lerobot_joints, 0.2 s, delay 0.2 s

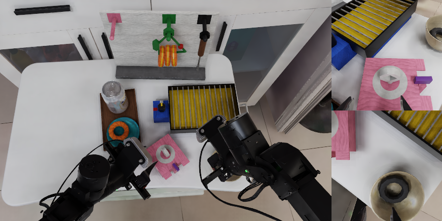R joints 34 87 87 -68 0 -2, 288 -125 133, 24 15 -96, 58 -82 2, 25. L joints -33 71 40 9 13 12, 299 58 94, 55 -67 -50, -77 -64 0, 49. Camera 158 12 761, 38 0 -93, 1 -100 0
{"right_j1.pos": 33.7, "right_j2.pos": 86.7, "right_j3.pos": 86.5, "right_j4.pos": -68.0, "right_j5.pos": -0.1, "right_j6.pos": -2.3, "right_grip.pos": 29, "left_j1.pos": -33.3, "left_j2.pos": 71.2, "left_j3.pos": 40.3, "left_j4.pos": 8.6, "left_j5.pos": 13.4, "left_j6.pos": 11.8, "left_grip.pos": 56}

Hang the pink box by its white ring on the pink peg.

{"right_j1.pos": 33.7, "right_j2.pos": 86.7, "right_j3.pos": 86.5, "right_j4.pos": -68.0, "right_j5.pos": -0.1, "right_j6.pos": -2.3, "right_grip.pos": 29, "left_j1.pos": -35.4, "left_j2.pos": 73.3, "left_j3.pos": 42.2, "left_j4.pos": 6.9, "left_j5.pos": 13.3, "left_j6.pos": 12.6, "left_grip.pos": 54}
